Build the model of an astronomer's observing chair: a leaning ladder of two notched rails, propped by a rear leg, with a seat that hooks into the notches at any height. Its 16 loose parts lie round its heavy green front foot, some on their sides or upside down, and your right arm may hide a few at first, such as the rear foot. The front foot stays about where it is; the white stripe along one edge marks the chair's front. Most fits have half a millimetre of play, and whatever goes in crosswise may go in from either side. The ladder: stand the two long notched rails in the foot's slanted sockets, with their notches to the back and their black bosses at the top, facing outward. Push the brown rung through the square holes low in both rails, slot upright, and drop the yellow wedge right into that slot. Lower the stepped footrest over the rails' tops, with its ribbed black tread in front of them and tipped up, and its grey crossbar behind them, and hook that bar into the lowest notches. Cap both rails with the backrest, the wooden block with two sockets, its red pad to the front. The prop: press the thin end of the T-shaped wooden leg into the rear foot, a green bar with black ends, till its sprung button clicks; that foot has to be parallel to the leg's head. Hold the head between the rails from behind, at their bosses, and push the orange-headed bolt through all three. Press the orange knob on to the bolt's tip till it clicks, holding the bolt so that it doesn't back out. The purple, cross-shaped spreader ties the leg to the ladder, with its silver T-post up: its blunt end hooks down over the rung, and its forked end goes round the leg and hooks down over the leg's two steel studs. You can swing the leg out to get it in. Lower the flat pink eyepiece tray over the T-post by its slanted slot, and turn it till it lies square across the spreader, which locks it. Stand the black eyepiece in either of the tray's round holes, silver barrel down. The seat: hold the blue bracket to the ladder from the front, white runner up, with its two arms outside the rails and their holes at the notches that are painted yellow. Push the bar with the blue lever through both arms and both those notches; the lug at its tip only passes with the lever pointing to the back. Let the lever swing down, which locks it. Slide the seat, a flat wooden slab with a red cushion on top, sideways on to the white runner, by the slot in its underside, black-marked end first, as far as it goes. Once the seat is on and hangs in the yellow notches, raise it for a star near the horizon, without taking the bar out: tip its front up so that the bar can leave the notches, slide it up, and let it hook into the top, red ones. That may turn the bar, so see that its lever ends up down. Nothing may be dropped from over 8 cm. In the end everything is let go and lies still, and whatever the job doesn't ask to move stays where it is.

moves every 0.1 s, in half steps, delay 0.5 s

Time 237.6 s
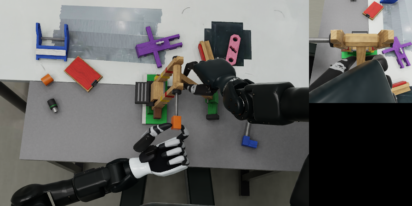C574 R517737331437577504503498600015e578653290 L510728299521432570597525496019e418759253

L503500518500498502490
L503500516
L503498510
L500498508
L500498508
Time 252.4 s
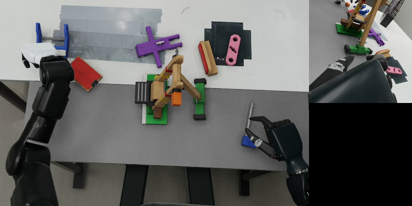C574 R561754306421536550531453583023e633715236 L419772355502600506452496587034e421741278

R502500500502498498500 L492502460504490506500e622580463
L516520459492476504500
L510516469483466517500
L519514489469476512500e612466542
L524510501460488504500
L518518507472496497500
L504524506484500499500
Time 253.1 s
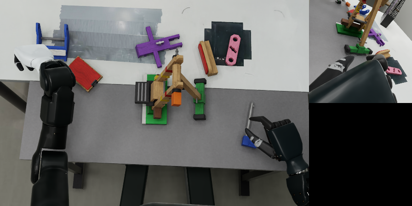C574 R561754306421536550531453583023e633715236 L413768350488599511446484583034e434749276

L496516500492500500500
L494508498
L494500500
L494500500
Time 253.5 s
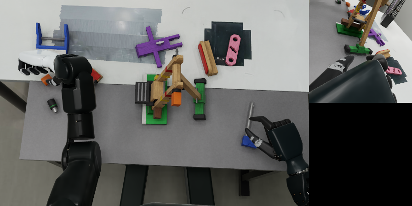C574 R561754306421536550531453583023e633715236 L415772347478597488435495576034e452746281

L494500500
L494500500
hold
hold
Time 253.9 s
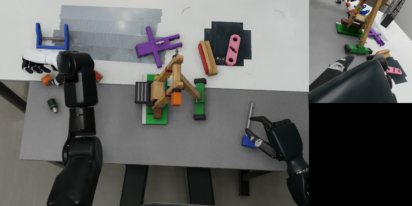C574 R561754306421536550530452583023e633715236 L415774347479596481435500576034e453743283

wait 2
L498512498
L496522496
L496526492
L495524490
L498520494
L498518496
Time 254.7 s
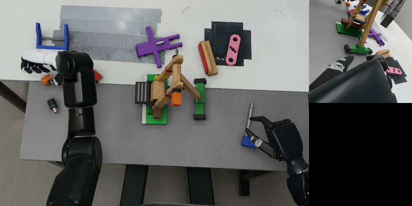C574 R561754306421536550530452583023e633715236 L415774347479596482435499576034e453743283

L498518496
L498514494e510502497
L500514494e510502497
L504516496
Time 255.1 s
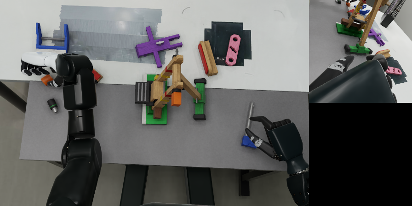C574 R561754306421536550530452583023e633715236 L414778346478596483435499576034e452745282

L508510500
L504508498
L504506498
L504504498
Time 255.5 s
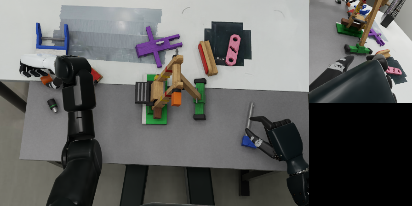C574 R561754306421536550530452583023e633715236 L412780346478596483434498576034e452745282

L504504498
L504504500
L504504500
hold
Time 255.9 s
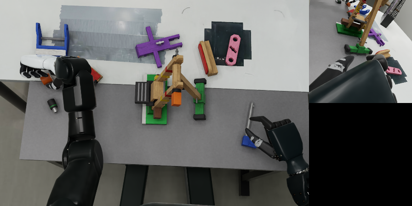C574 R561754306421536550530452583023e633715236 L412781346478596482435499576035e453745281

hold
L502500500500498500462
L500500500500498500462
L500500500500500500480
L500500498500500500480
L500500500500500500480
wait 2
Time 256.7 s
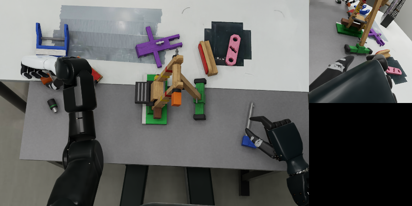C574 R561754306421536550530452583024e633715236 L412781345478596482435499576026e453746281

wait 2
L500480500506504500490
L500462500514508499490
L500464502530524498490
L500480500538538498490
L496494492534546498490
L489502491526552499490
L484500495514550499490
L476498499506544502490
